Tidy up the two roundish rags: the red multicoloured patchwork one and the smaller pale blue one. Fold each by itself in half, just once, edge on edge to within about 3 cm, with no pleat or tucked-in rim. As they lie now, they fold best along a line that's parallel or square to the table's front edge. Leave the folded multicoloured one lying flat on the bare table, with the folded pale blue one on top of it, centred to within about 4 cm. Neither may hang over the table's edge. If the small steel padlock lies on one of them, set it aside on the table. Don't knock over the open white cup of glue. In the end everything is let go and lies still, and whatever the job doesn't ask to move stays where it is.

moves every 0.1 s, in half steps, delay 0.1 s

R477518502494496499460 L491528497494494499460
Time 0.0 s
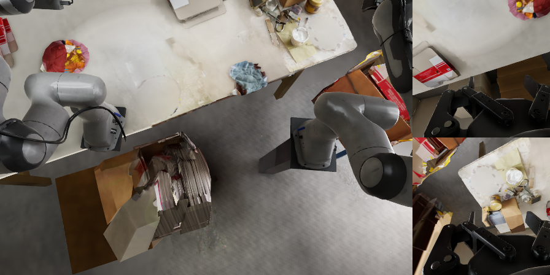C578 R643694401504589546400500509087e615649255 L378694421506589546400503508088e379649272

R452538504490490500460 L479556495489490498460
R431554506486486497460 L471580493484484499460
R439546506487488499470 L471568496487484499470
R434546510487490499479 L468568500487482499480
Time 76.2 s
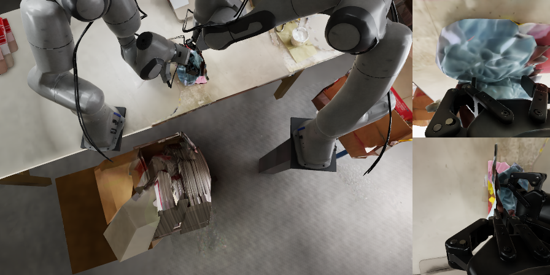C578 R492760401487599495409486462009e592639354 L488785400550584521462500592080e414642376

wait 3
L482478498500502500500
L463454496
L451438495500504500500
R497502499502500496492 L435432516499512503500
R497502499503500493492 L426434534500522507500
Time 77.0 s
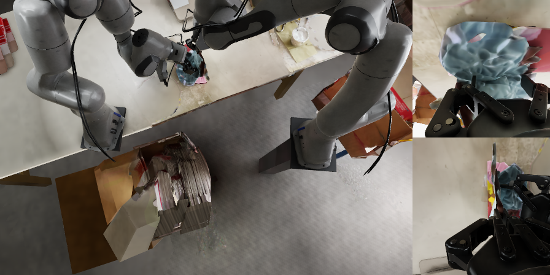C578 R492759401487599495408486462009e592639354 L485781399551584517465502594080e408639375

R494504499503500491492 L425444547501522509500
R496504501505498487492 L423452561502524510500
R495502506506498484492 L431456565501526509500
R495502511507498483492 L447458564499526506500e252562543
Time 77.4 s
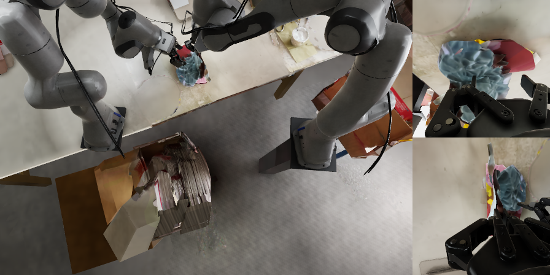C578 R491759399489599495408488463009e592639354 L472775404548587509478502598080e388634373

R492504513507498483492 L455448572498532501500e222600545
R491506516507498483492 L462436585495534496500e211628535
R491510516507498485492 L471426588494536487500e234636524
R479514512510500479492 L475418590492538481500e268638510
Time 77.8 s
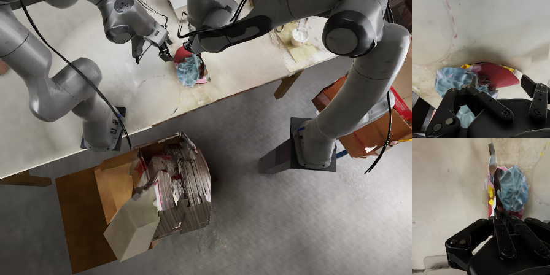C578 R491758398495600498408495462009e589639352 L459775411536593503491500600080e363640375

R470518509511500470492 L479422575489538481500
R460518506512500468492 L490434553487534482500
R449520504515498465492 L491440547488536486500
R445524509515498463492 L487444551492536491500
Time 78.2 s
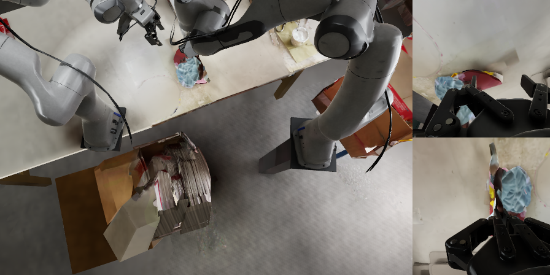C578 R488758396507600502408507462009e584642352 L449768423536593493508504600080e336654374

R448524512515500465492 L485448552493534493500
R443530513515500465492 L477448558492534496500
R441536514515502463492 L471450559492536496500
R443538515517502464492 L474452557493534497500
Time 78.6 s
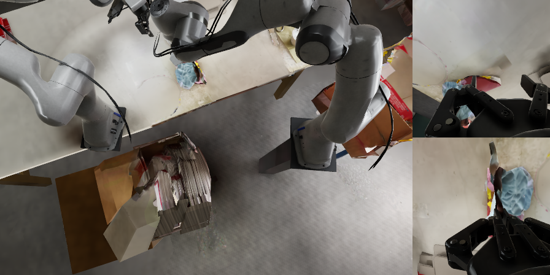C578 R482759393523597508411525462009e573650352 L441763431532593484525508596080e330661374

R433548512516502467492 L472452558492534496500e512510524
R432554511516502470492 L477454555492532496500
R435554511514502471492 L483458553493530497500
R447548515513502476492 L498464543495526496500
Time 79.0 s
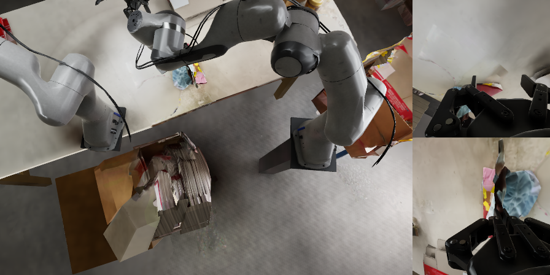C578 R475762390538592513416540464009e560664350 L430758439526594477539512591080e329662375

R455550516508502487492 L517474527495518493500
R465548520507500495492 L530480516497512492500
R476542522504500499492 L536486507496506491500
R484534523503500501492 L535488505496504491500
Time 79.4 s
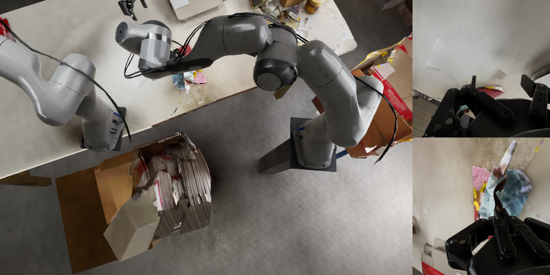C578 R468768388542590515417544465009e551678347 L427756443522594474546513588080e331662377

R485530520 L534488503496504491500
R485530517 L532488504496504491500
R483534514503498501492 L528492505497504492500
R484536511502498503492 L519496504
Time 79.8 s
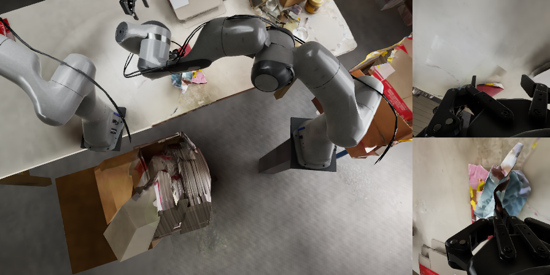C578 R467770389541590514417543466009e551680347 L430755443524593473547513587080e331662378

R484536511 L509500503
R488530511
R492526510 L497504502
R495524511 L496502501
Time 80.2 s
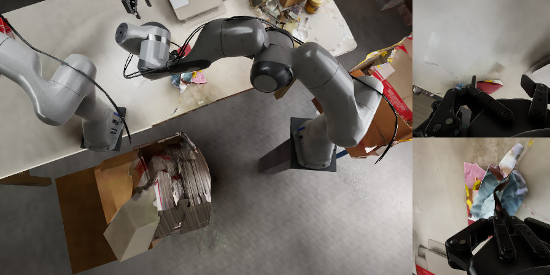C578 R465772389539591514416542465009e550682347 L432754443525593472549513586080e332663379

R495524511
R495524511
R495522511
R497518509
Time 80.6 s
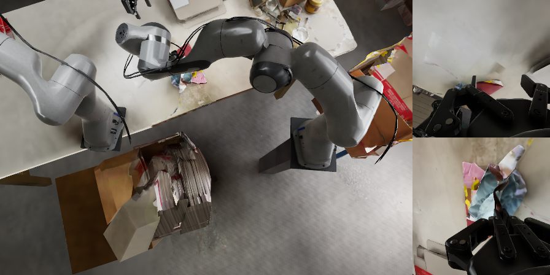C578 R465773389539591514416542465009e550683347 L432754443525593472548513586080e332663379

R500512510
R503508508
R505504507
R506502505
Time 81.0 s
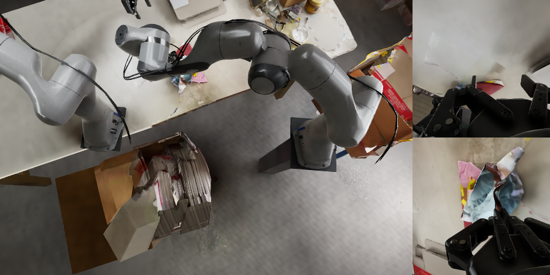C578 R464775390539591515416542466009e549685347 L432754443525593472548513586080e332663379

R507500503
R507498500
R504496499
R503494498
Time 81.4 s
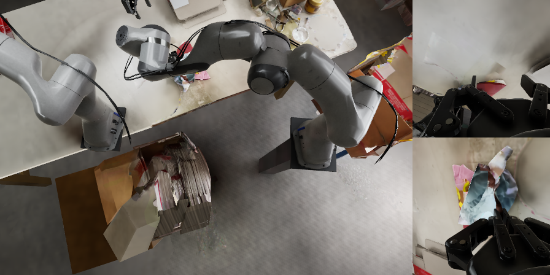C578 R464776391540591515416542466009e549686347 L432754443525593472548513586080e332663379

R502494496
R502494496
R501494497
R501494497
R501494497
R501494497
R501494497
R501494497
R501494497
R501496497
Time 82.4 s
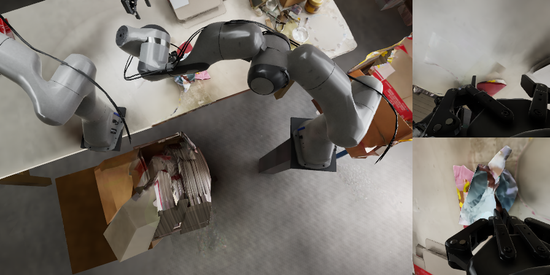C578 R464775391540590515417543465009e549686347 L431754443525593472549513586080e332663379

R502496499
hold
hold
hold
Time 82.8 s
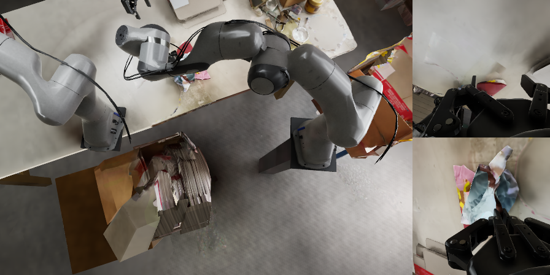C578 R464775391540590516416543465009e549685347 L431754443525593472549513586080e332663379

hold
hold
hold
hold
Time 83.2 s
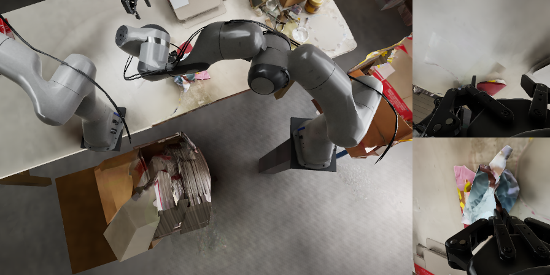C578 R464775390540590516417543465009e549685347 L431754443525593472549513586080e332663379

hold
hold
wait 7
R503502501500490500492
R508502502500480500492
